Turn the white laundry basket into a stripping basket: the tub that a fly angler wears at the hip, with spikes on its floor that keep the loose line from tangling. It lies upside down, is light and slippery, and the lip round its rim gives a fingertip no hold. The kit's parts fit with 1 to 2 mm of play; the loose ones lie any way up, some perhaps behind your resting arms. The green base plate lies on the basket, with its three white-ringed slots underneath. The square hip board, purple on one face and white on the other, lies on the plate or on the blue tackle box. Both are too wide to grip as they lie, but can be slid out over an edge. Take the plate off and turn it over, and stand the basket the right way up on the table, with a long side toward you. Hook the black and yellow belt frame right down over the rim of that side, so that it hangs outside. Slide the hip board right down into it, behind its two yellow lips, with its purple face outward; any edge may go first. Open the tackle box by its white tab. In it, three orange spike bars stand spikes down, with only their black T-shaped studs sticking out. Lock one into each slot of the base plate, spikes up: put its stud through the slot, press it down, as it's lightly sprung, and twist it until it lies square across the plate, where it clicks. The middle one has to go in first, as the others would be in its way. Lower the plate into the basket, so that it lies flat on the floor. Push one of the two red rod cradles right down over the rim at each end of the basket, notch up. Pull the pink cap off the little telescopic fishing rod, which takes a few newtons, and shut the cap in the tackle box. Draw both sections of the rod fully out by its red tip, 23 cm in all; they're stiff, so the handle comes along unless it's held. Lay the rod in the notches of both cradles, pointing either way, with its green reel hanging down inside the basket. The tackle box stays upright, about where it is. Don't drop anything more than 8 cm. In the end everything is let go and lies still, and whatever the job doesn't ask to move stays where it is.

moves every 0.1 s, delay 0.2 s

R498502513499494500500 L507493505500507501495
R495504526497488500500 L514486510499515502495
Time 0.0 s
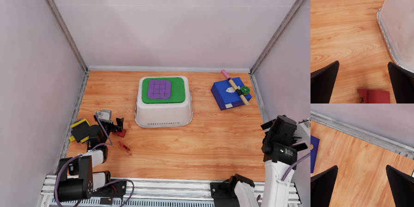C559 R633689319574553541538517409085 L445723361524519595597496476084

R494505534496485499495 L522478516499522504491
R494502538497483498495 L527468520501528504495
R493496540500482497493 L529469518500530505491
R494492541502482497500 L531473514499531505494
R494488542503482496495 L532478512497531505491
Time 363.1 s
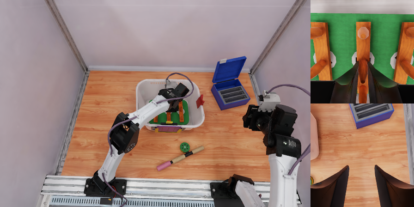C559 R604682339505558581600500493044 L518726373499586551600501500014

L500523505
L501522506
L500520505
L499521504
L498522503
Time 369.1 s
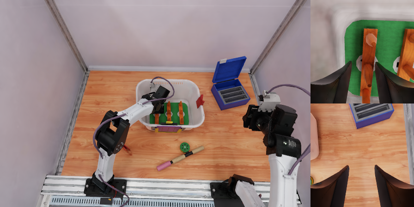C559 R604682339505558581600500493044 L499736377499585553600499502039

L504503493497503500500
L505502493497504500500
L505502492497504500500
L505502492497504500500
L505502492497504500500
L504502492497503500500
L504502492497503500500
L503502493497503501500
L503502493497503501500
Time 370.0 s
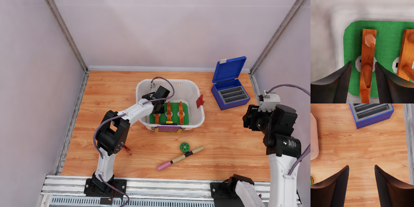C559 R604682339505558581600500493044 L500736377500585553600499502039

L502502493497503501500
L502502493497503501500
L503501494498502501500
L502502494498502501500
L502501494498502501500
L502502494497502501500
L502502494498502501500
L502501494498502501500
L503501494498502501500
L502501494498502501500
L503501494498502500500
L503501494498502500500
L503501494498502501500
L504501493498502501496
L505501492498502500500
L506501491498502500491
L507501491498502501494
L506501491498502501466
L506501492498502500469
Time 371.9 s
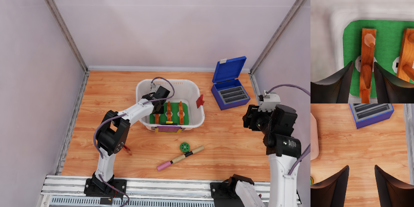C559 R604682339505558581600500493044 L500736377500585552600499501033

L504501493498501500481
L502501493498501501488
L502501493498501501488
L502501493498501501488
L502501493
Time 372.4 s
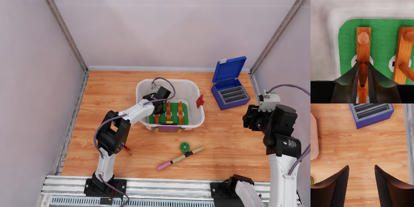C559 R604682339505558581600500493044 L501736376501585553600499500013

L502501493
L502501493
L502501493
L501505494
L499507495
L497510496
L497511496
L496512497498504500490
L496514497498507500490
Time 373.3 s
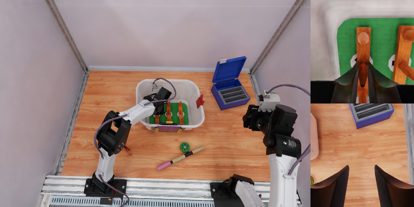C559 R604682339505558581600500493044 L502737376501585553600499500013

L497514498498511501490
L496514499498515501490
L496514499497508501490
L496514498497501500490
L496514498496494500490
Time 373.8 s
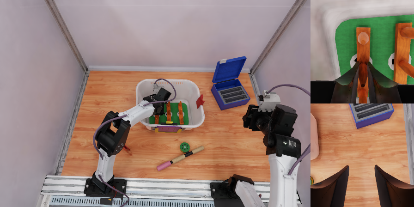C559 R604682339505558581600500493044 L502737376504584554600500492013

L495514498496490500490
L494514499496486499490
L494514499496484499490
L495514498496487500490
L495514498496490501490
